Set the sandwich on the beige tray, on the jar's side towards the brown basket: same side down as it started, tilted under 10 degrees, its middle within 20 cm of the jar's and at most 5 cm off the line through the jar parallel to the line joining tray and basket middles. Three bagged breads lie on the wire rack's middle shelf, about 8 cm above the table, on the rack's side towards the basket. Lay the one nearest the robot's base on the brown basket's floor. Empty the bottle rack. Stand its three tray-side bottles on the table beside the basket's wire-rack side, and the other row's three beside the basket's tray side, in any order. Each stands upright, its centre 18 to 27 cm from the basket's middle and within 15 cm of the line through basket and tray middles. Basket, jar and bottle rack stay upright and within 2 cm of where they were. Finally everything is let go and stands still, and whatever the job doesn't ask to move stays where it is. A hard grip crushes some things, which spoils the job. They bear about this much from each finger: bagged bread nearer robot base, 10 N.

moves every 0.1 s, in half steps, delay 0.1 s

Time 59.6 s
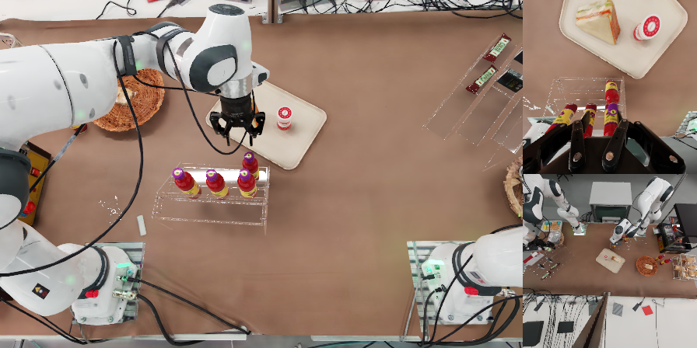C570 R480697342500594466600500500059e400589288

R522514491
R518510493
R512508494
R512506496
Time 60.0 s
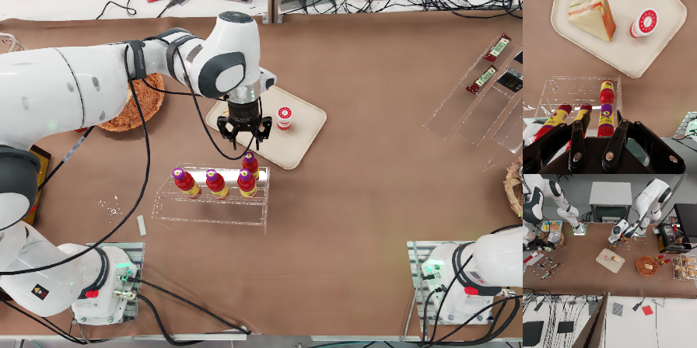C570 R484700340500594466600500500059e402590289

R512506496
R508508496
R502512496
R500508498
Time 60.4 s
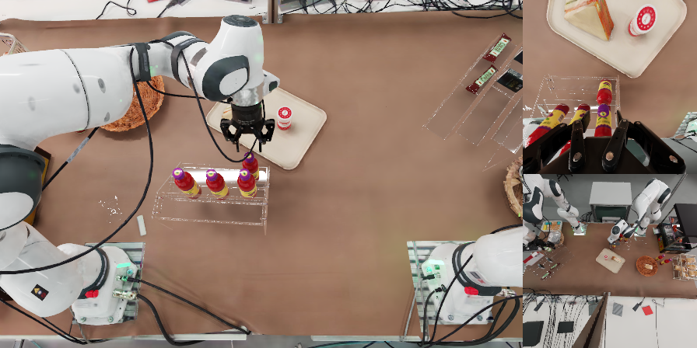C570 R485701339500594466600500500059e402590289

R500504498
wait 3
R500512496
R498522492
R498528490
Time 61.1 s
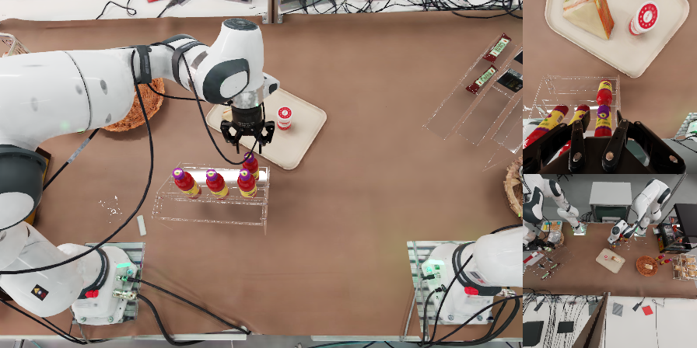C570 R485704338500594466600500500059e403591289

R498522492
R500514494
R500512494
R500514494
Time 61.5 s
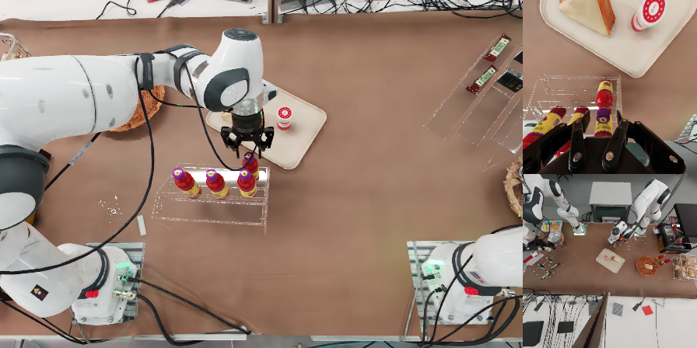C570 R485707337500594466600500500059e403591290

R500516496
R500512498
R500506498500502500460
R500502498500502500460
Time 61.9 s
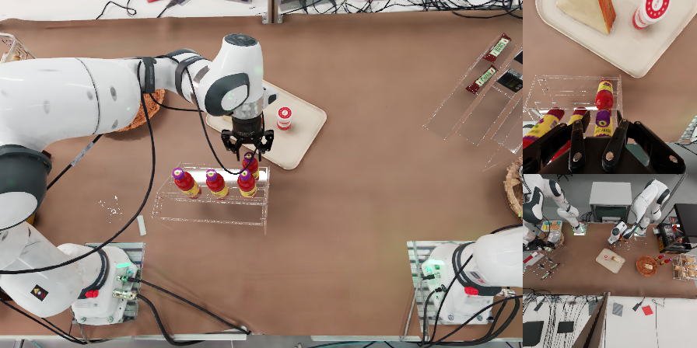C570 R485710336500594466600500500057e403591290

R500502500500500500460
R498502500500500500460
R500502500500500500464
R500502500500500500471
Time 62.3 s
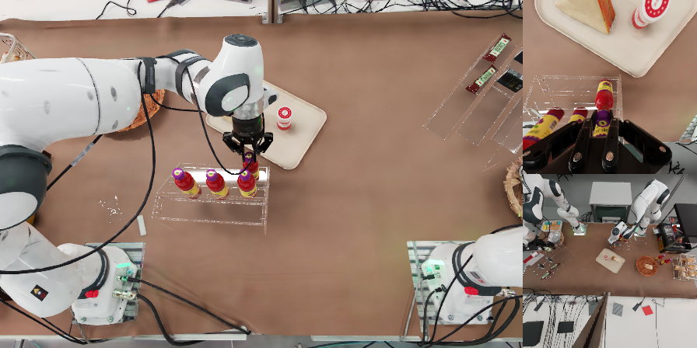C570 R485710336500594466600500500029e403591290

R500502500500500500472
R498456500500500500472
R498412500
R476402511
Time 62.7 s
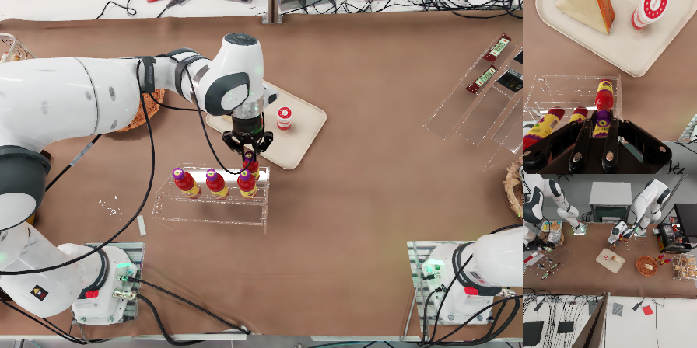C570 R485703336500594466600500500029e402590288

R453430520
R437482530
R435492530498502500490
R435490528500504500490
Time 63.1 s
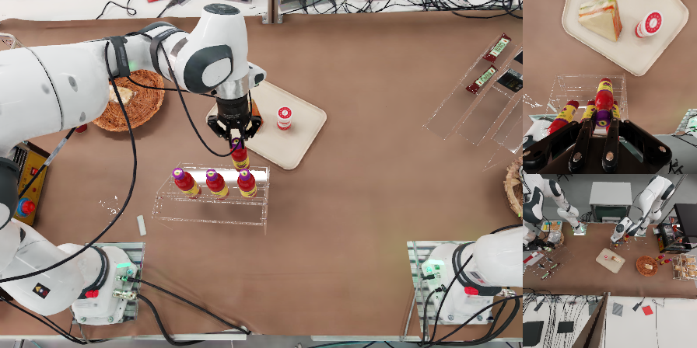C570 R474694341500594465600500499029e396587284

R433488527500506502490
R433490529500506502490
R435490528500506500490
R433490529502506500490
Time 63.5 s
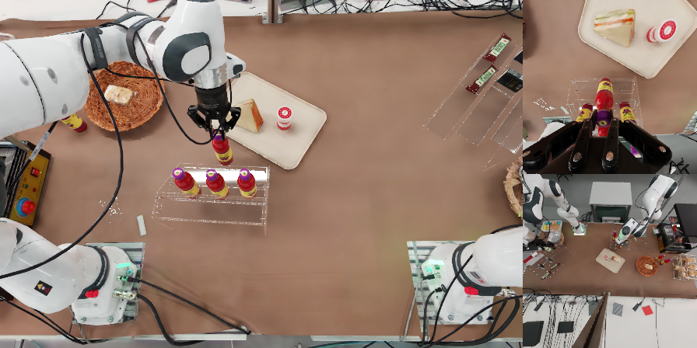C570 R461693348499594465600500496029e393585283

R431490527500506500490
R433490527500506500490
R433490531500506500490
R433490529500508502490
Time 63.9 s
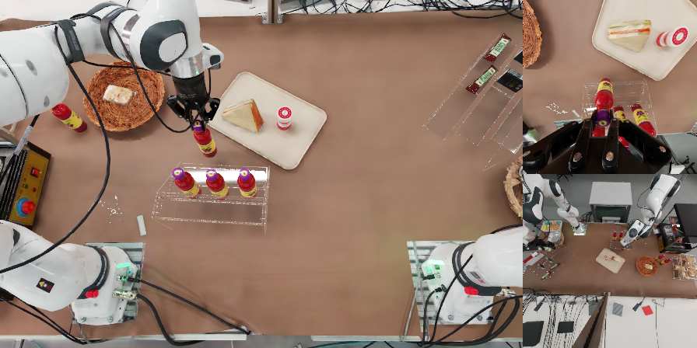C570 R449692353498594466600499492029e390585282

R435490528500508502490
R435490530500506500490
R433488529500506500490
R433488527500506500490
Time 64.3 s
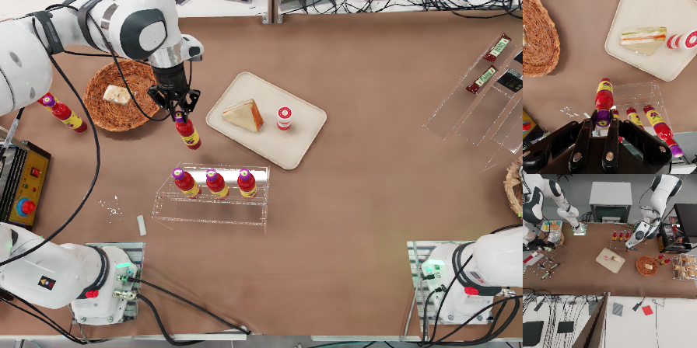C570 R433690360496594466599499487029e387584283

R435490530500508502490
R435490530500508502490
R433488529500506502490
R435488532500506500490
